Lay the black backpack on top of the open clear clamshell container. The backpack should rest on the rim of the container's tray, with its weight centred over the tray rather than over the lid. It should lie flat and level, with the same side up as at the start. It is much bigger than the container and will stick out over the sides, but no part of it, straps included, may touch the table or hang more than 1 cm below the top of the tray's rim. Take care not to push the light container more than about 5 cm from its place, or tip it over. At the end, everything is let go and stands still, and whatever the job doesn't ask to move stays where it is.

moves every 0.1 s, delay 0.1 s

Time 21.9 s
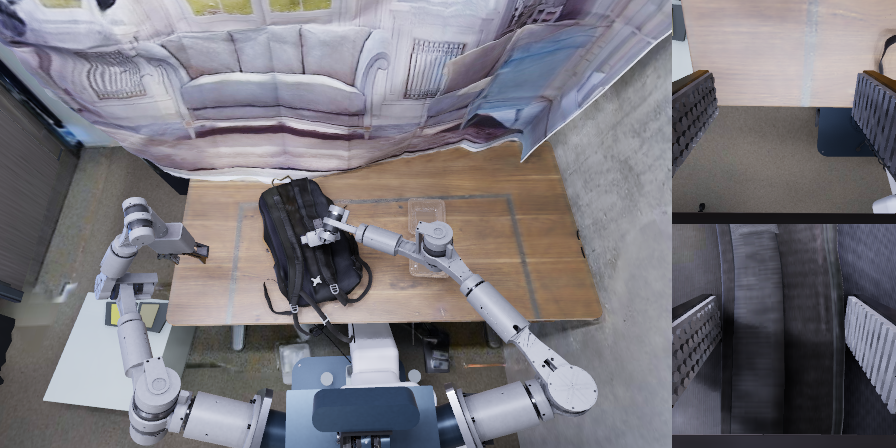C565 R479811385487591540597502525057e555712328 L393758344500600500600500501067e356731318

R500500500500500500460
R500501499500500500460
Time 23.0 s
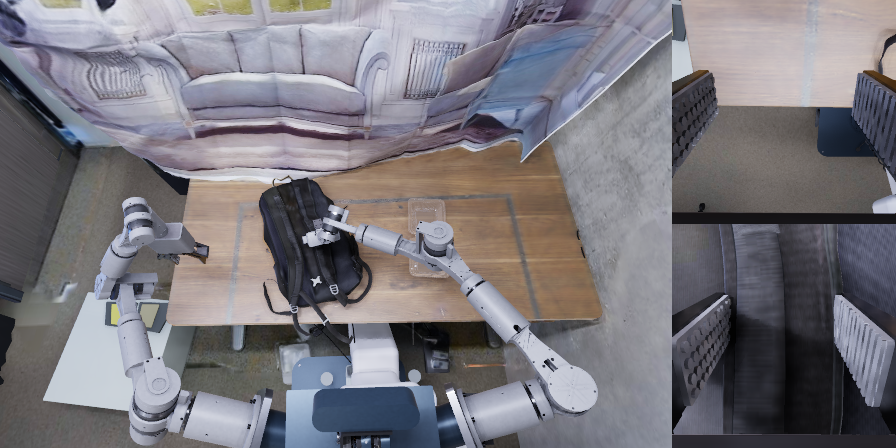C565 R479810383488591539597503524051e556710329 L393758344500600500600500501067e356731318

R502461501
R504456502
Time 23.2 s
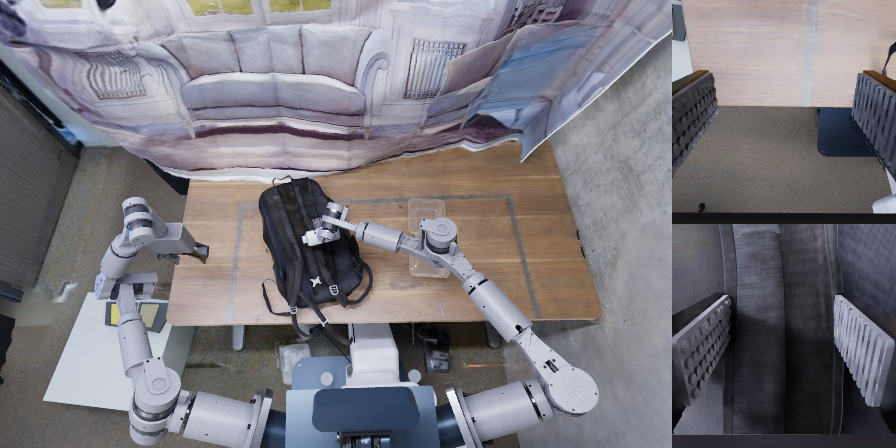C565 R480802383488591539597502524051e557706330 L393758344500600500600500501067e356731318

R506456501
R509458500
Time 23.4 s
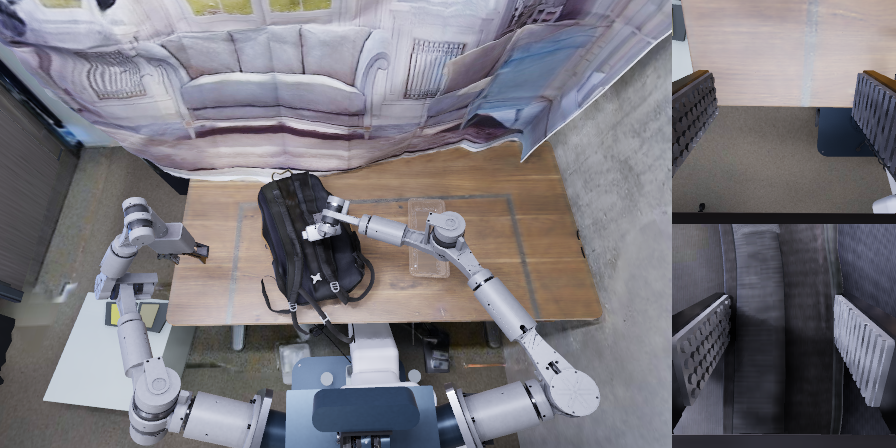C565 R481793382488591539597502525051e560700332 L393758344500600500600500501067e356731318

R512458500
R507474501
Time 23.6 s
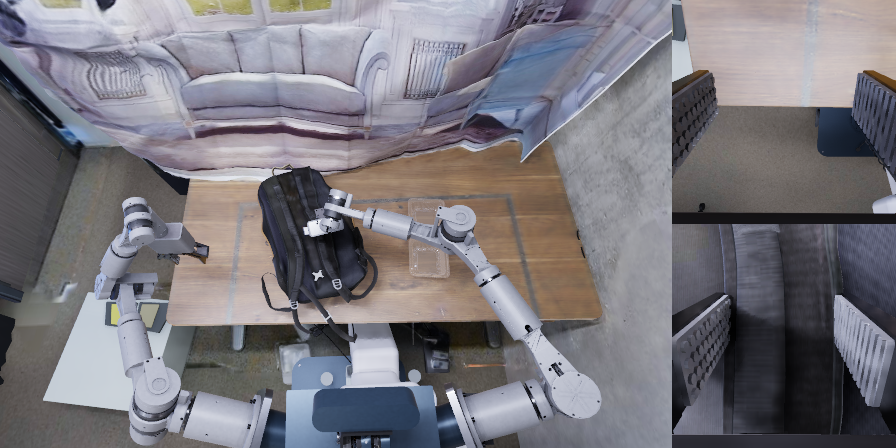C565 R484784382488591539597502525051e563695334 L393758344500600500600500501067e356731318

R501491502
hold
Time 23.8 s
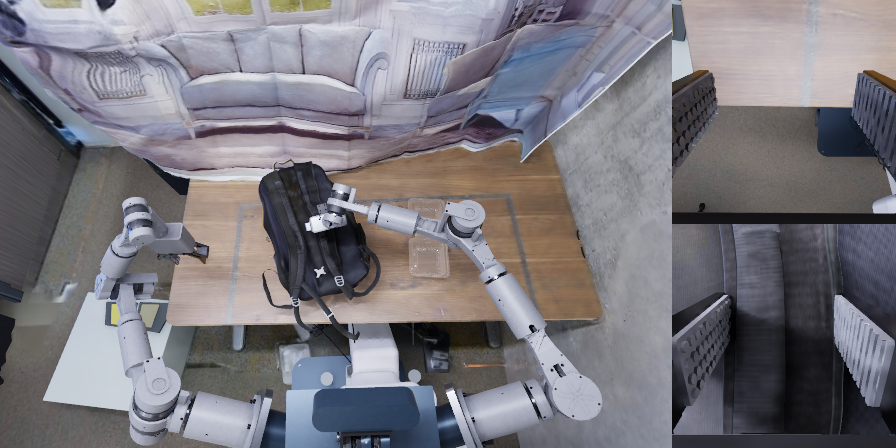C565 R484782383488591539597502524051e565693334 L393758344500600500600500501067e356731318

hold
hold
R503500502e505500503
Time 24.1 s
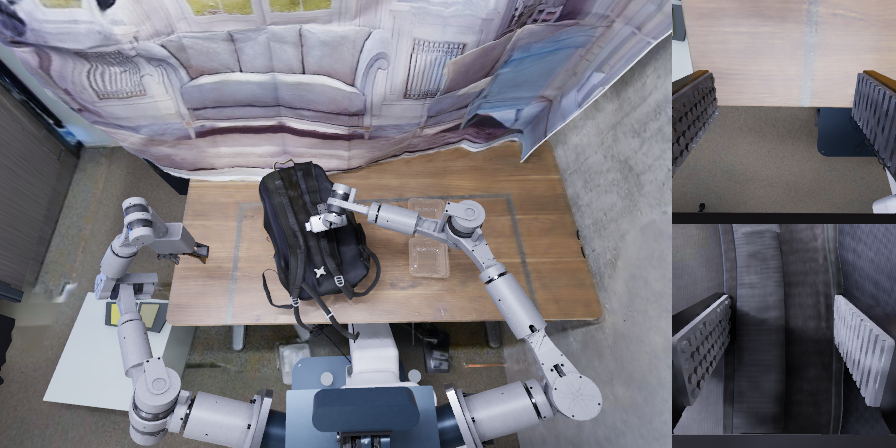C565 R484782383488591539597502525051e565693334 L393758344500600500600500501067e356731318

R513502507e515501507
R526503513501500501490e529502512
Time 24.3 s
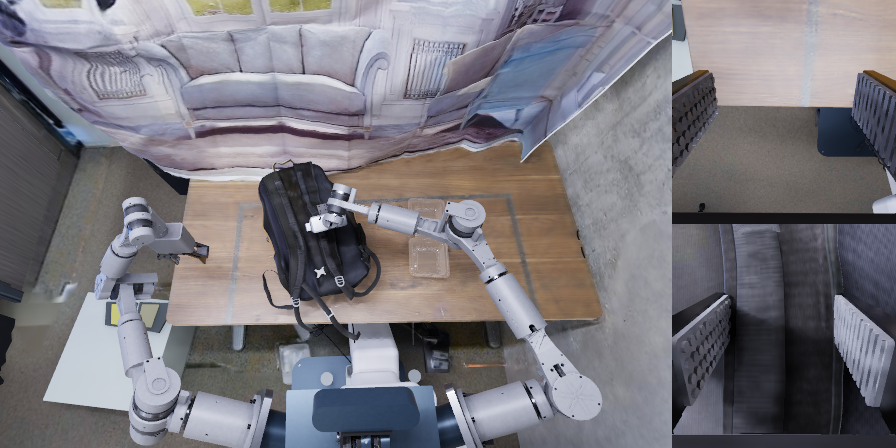C565 R486783383487591539597503526051e568694336 L393758344500600500600500501067e356731318

R541505519e544502516
R554508522501501501490e555503517
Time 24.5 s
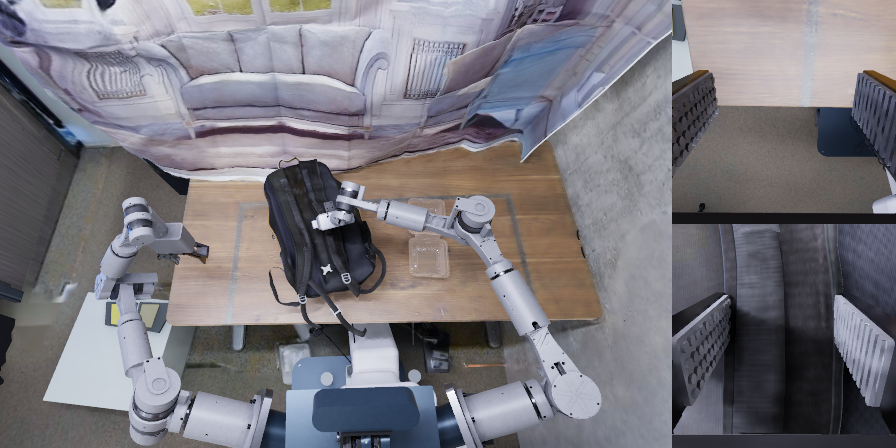C565 R494783387486591540597503525051e576694339 L393758344500600500600500501067e356731318

R565511520502501501490e566504515
R575513515e574504511
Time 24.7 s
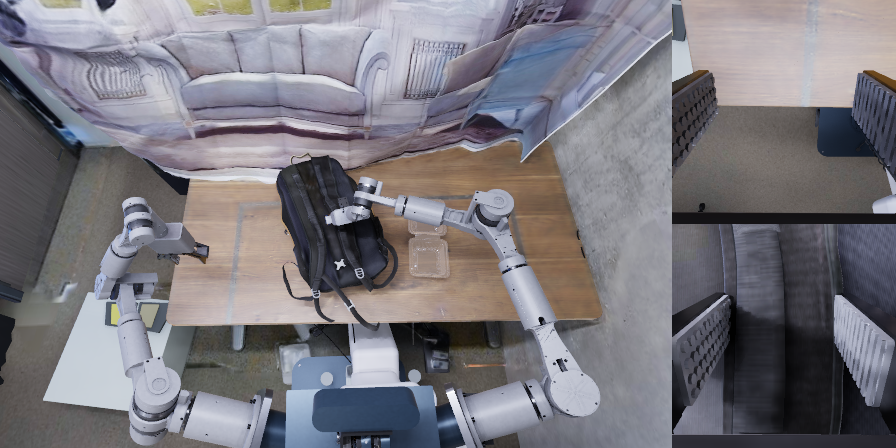C565 R503785391486590541597504525051e585695341 L393758344500600500600500501067e356731318

R583515507501501500490e580503504
R588515499e583501497
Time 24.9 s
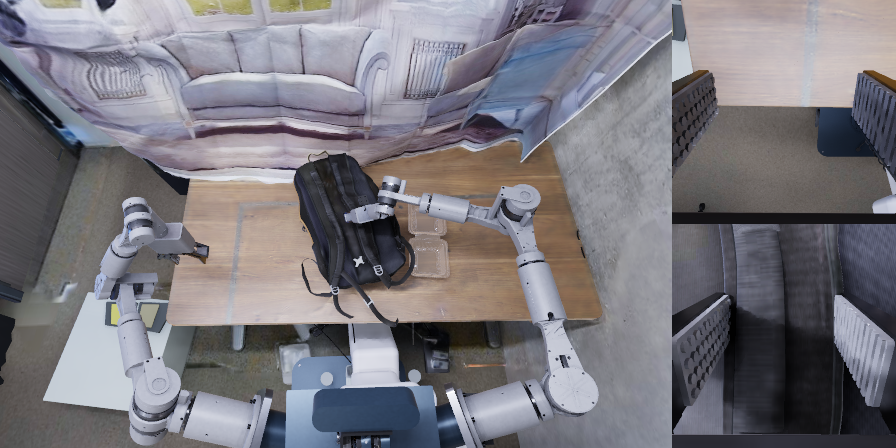C565 R523789394485589542597504524051e605696344 L393758344500600500600500501067e356731318

R590515489e584499489
R588514479e580497481
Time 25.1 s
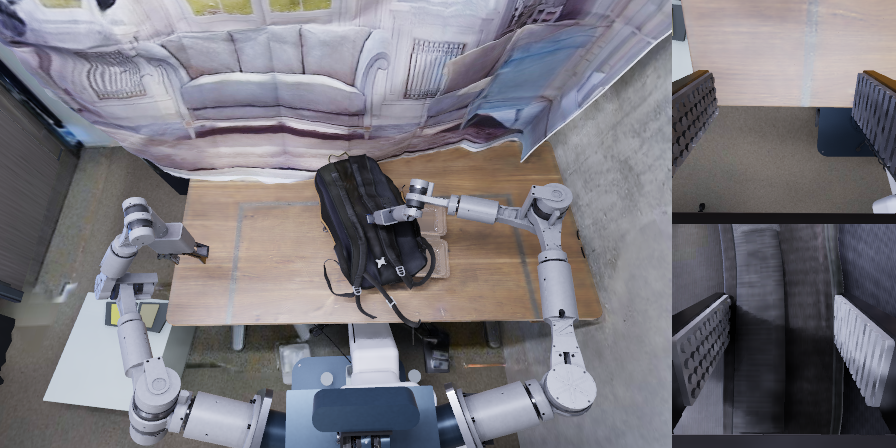C565 R542792392485589542597504524051e622695342 L393758344500600500600500501067e356731318

R583513470e574495475
R576511464499500498490e566492471
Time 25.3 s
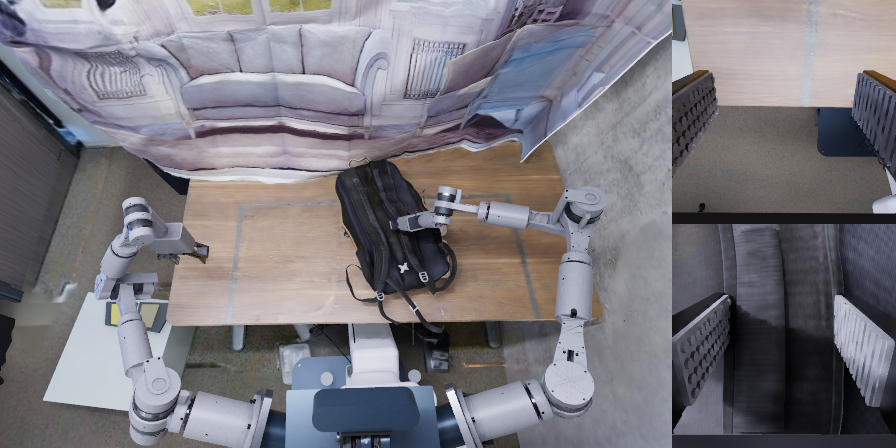C565 R555794387485589542597504524051e634695339 L393758344500600500600500501067e356731318

R566508461498500498490e556491469
R555505461498500499490e547490470
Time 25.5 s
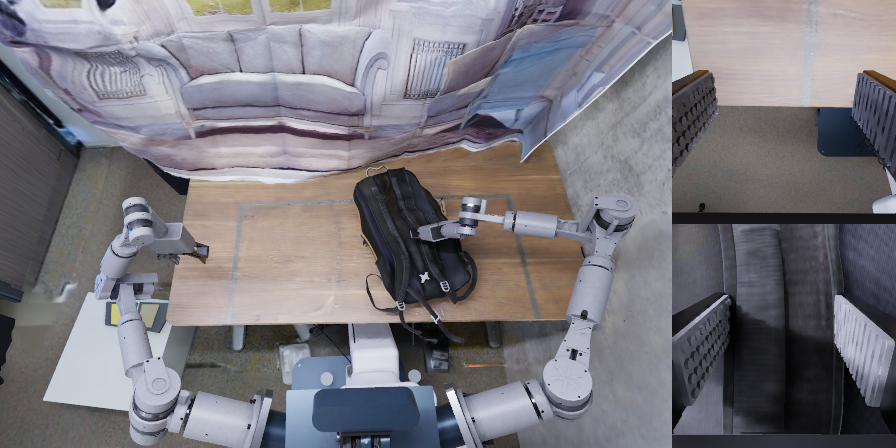C565 R573796378487590541597503525051e650692331 L393758344500600500600500501067e356731318

R544503466e536489473
R531501474498500499490e525491480
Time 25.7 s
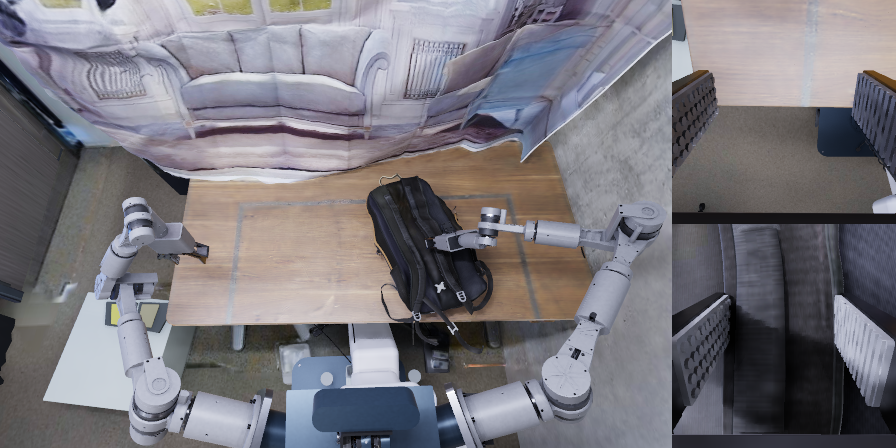C565 R580796372487590540597503525051e656691327 L393758344500600500600500501067e356731318

R517500485e513496489
R507500494e505499495
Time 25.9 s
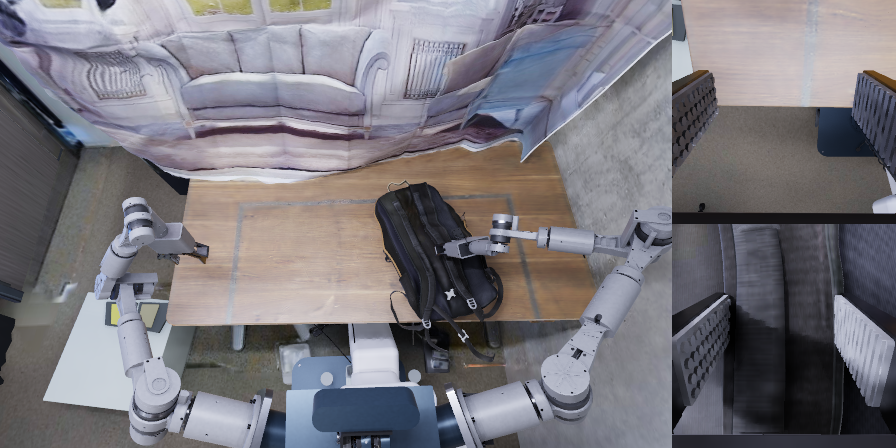C565 R586797367487591539597503525051e661689323 L393758344500600500600500501067e356731318

hold
hold
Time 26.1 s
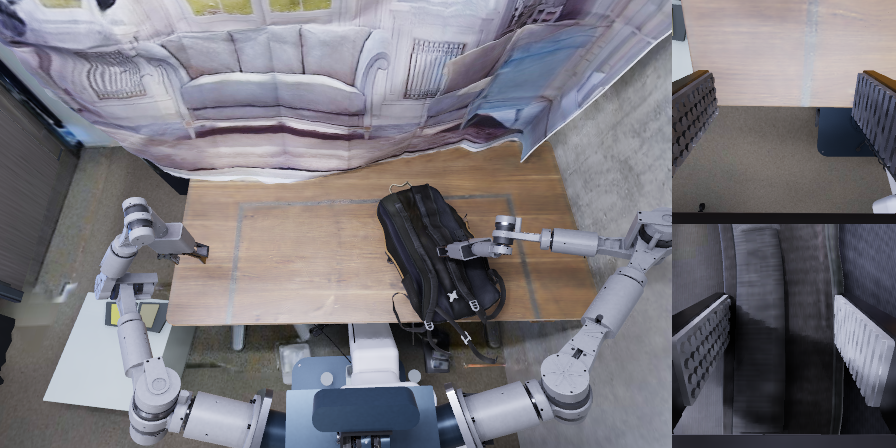C565 R587797366487591539597503525051e662689323 L393758344500600500600500501067e356731318

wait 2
R500501501
R500502500
R500502500
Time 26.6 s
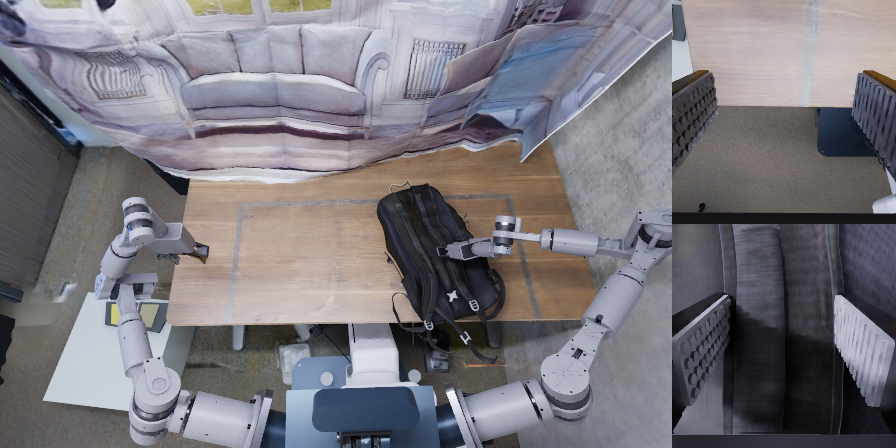C565 R587797366487591539597503525051e662689323 L393758344500600500600500501067e356731318

R500502500
R500503500e495495503
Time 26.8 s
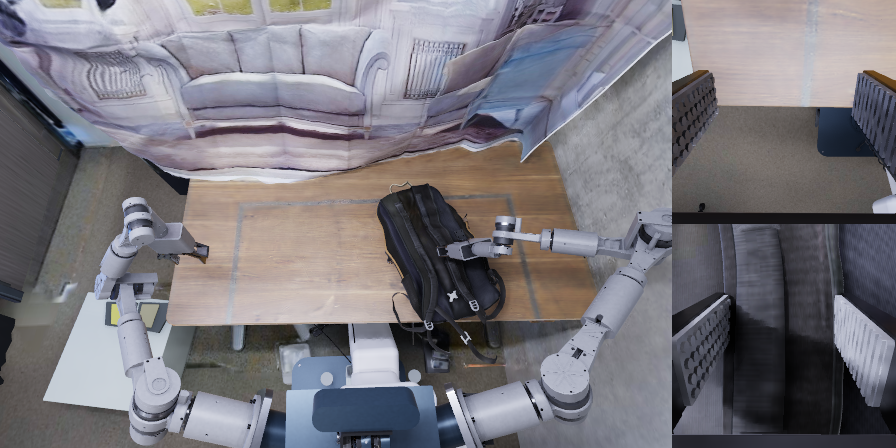C565 R587797366487591539597503525051e662689323 L393758344500600500600500501067e356731318

R500503500e495493503
R500502501
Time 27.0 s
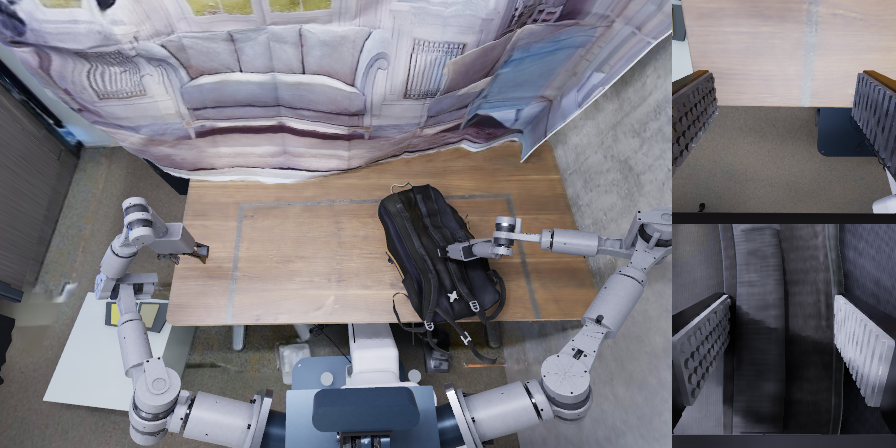C565 R588798367488591539597502524051e662688323 L393758344500600500600500501067e356731318

R500502500
R500502500
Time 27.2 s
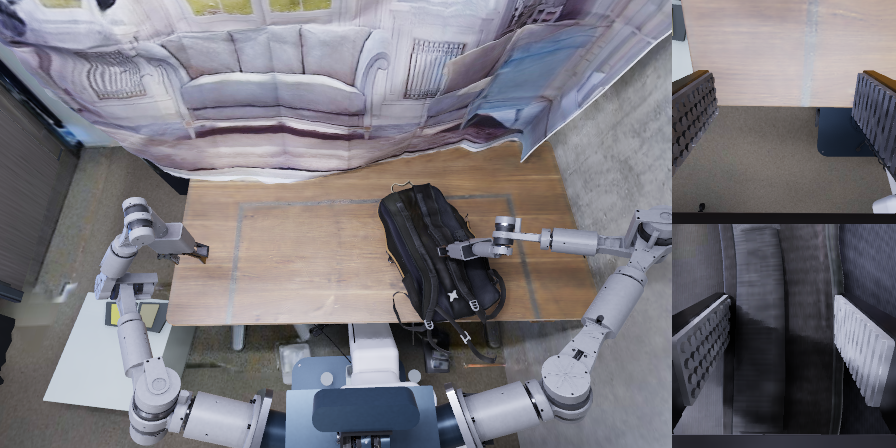C565 R588798367488591540597502524051e661687323 L393758344500600500600500501067e356731318

R500503500
R500503500
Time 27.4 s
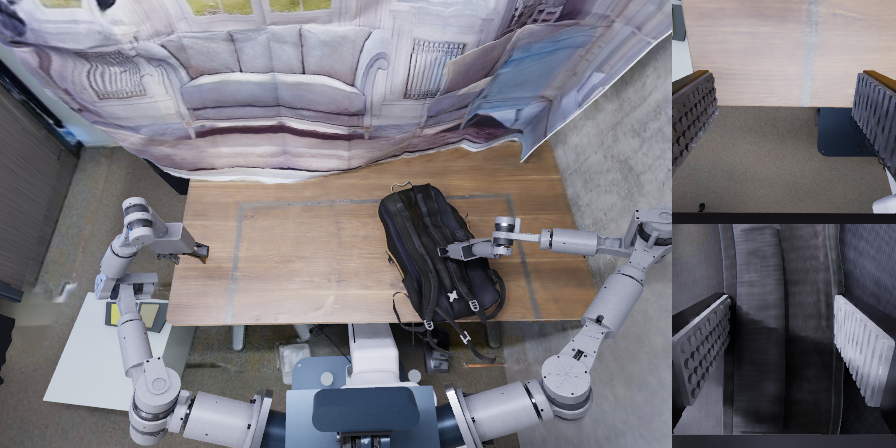C565 R588798367488591539597503524051e661687323 L393758344500600500600500501067e356731318

R500503500e495494503
R500503500e494493504
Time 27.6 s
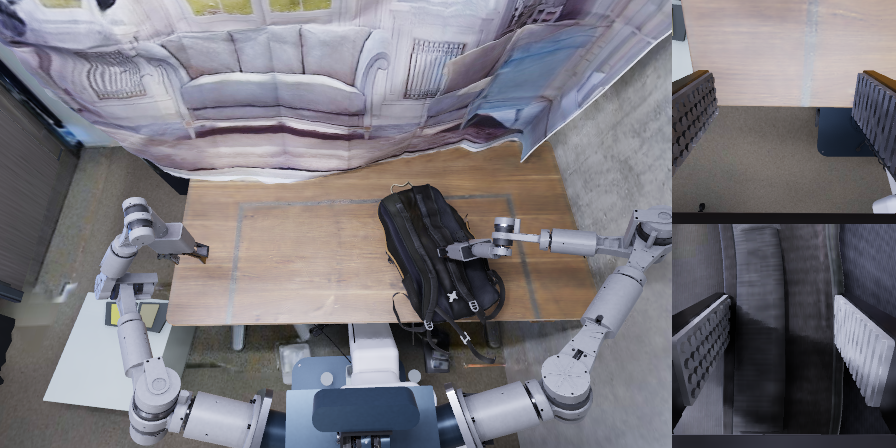C565 R588799366488591539597503524051e661687324 L393758344500600500600500501067e356731318

hold
R500502500
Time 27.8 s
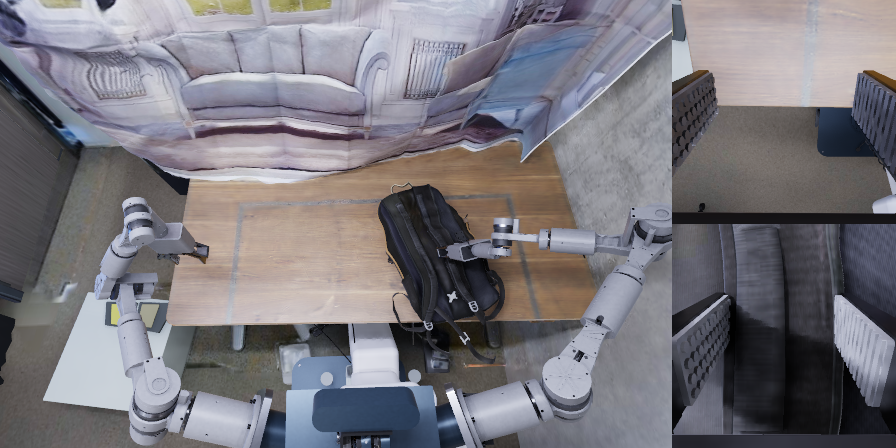C565 R588799367488591539597503524051e660686324 L393758344500600500600500501067e356731318

R500503500
R500503500
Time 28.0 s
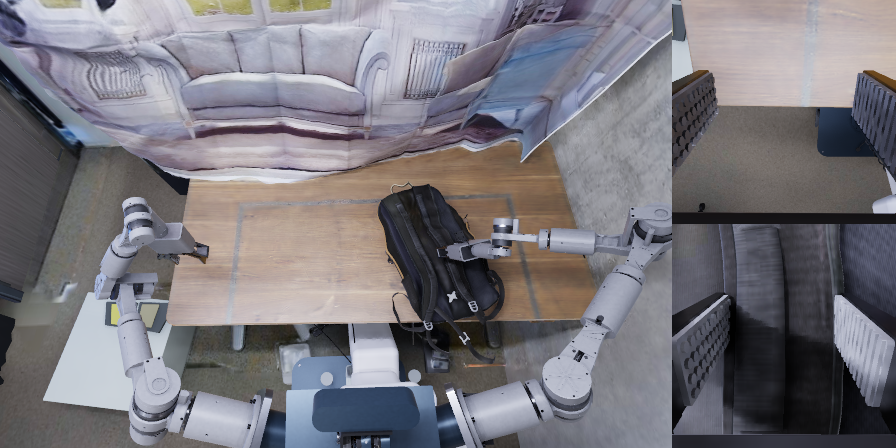C565 R588800367488591539597503524051e660686324 L393758344500600500600500501067e356731318

R500503500e495496503
R500503500e494494503
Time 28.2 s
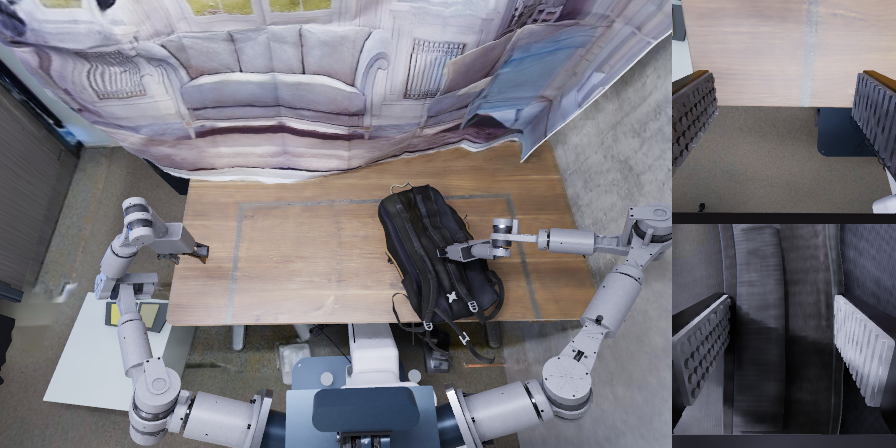C565 R588800367487591540597503524051e659686324 L393758344500600500600500501067e356731318

R499502501
R500502500
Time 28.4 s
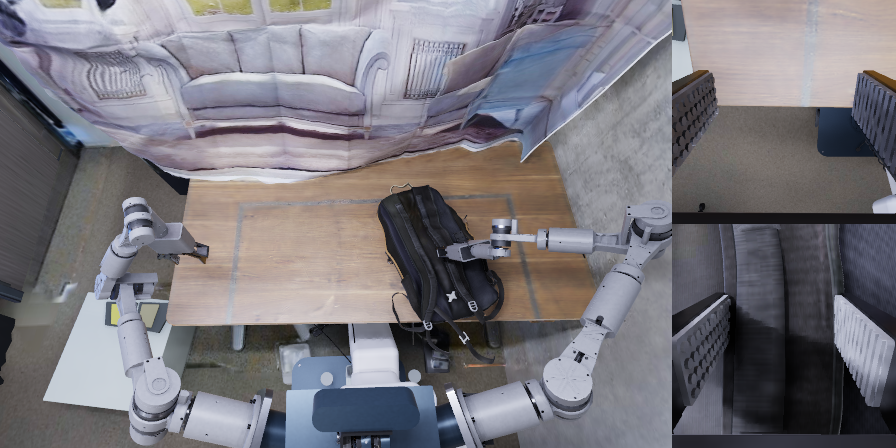C565 R587801367488591540597503524051e658685325 L393758344500600500600500501067e356731318

R500500500
hold
